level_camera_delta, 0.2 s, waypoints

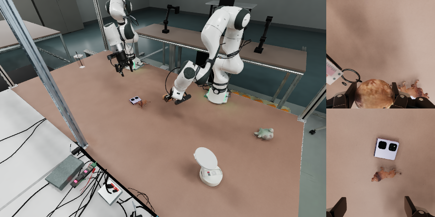R -271 610 1086, 25 95 -19, 62 -1 78, 89. L 45 733 934, -30 85 43, -81 1 -58, 57. Camera 892, 0 66 75, 100 0 0

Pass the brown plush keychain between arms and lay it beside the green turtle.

R498499504500500500501 L545499488497508499460
